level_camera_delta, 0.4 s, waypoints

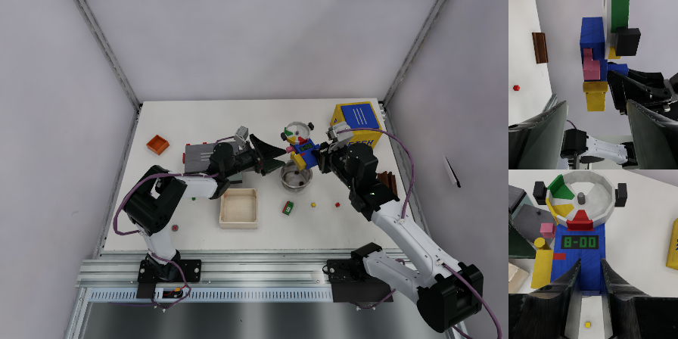R 180 712 488, -42 24 88, 90 0 43, 16. L 70 743 488, 91 -1 42, -1 -100 -1, 61. Camera 966, -2 86 51, 100 2 0

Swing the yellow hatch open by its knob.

R479496496500503501484 L500500500500500500501
